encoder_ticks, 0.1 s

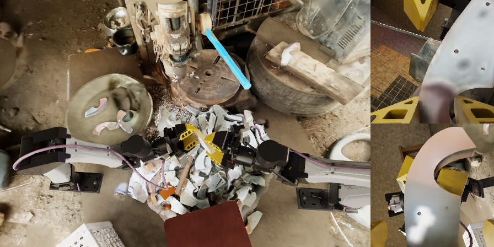R joints 77 88 52 27 3 100, 111 -34 399, 27 95 -16, -19 -11 -98, 77. L joints -75 106 48 67 -7 57, 152 15 391, 37 -91 17, -47 -35 -81, 26. Camera -81 0 1021, 39 7 -92, 7 -100 -4
2929,3044,2634,2357,2082,3182,77,1194,3249,2598,2812,1966,2696,26

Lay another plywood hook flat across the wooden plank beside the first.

2929,3043,2633,2360,2080,3184,78,1194,3249,2598,2812,1966,2696,0
